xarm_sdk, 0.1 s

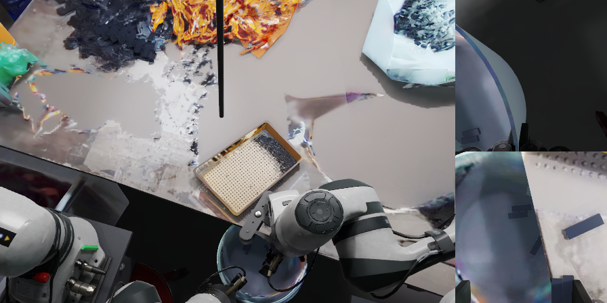R 131 -91 3, -5 4 -100, 95 -30 -6, 89. L 17 -11 -54, 29 -18 -94, -81 48 -34, 5. Camera 0 3 851, 38 10 -92, 27 -96 1
right.set_servo_cartesian([131.1, -90.7, 2.6, -176.5, -1.6, 72.4])
right.set_gripper_position(850)
left.set_servo_cartesian([16.6, -11.4, -53.6, -160.2, -0.3, -120.9])
left.set_gripper_position(51)

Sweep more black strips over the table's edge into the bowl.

right.set_servo_cartesian([105.4, -85.3, 15.5, -176.7, -1.0, 76.4])
left.set_servo_cartesian([16.5, -11.1, -53.8, -160.2, -0.2, -120.9])
left.set_gripper_position(1)
